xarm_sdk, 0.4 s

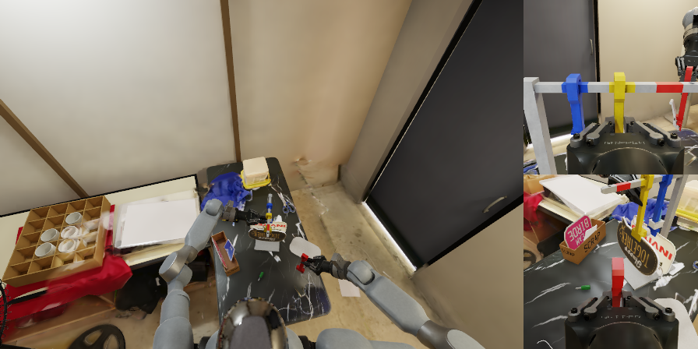R 394 -226 259, 43 63 -64, 82 -57 0, 14. L 601 -61 290, -7 -96 -26, -100 8 0, 14. Camera -47 -12 1398, 66 -1 -75, -1 -100 1
right.set_servo_cartesian([394.3, -226.3, 258.8, -179.7, -50.0, 55.2])
right.set_gripper_position(116)
left.set_servo_cartesian([600.9, -61.2, 289.6, 179.6, -75.1, -94.0])
left.set_gripper_position(117)

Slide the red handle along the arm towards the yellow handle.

right.set_servo_cartesian([394.3, -226.3, 258.7, -179.7, -49.9, 55.2])
right.set_gripper_position(0)
left.set_servo_cartesian([600.5, -61.4, 290.3, 178.8, -75.2, -93.2])
left.set_gripper_position(265)
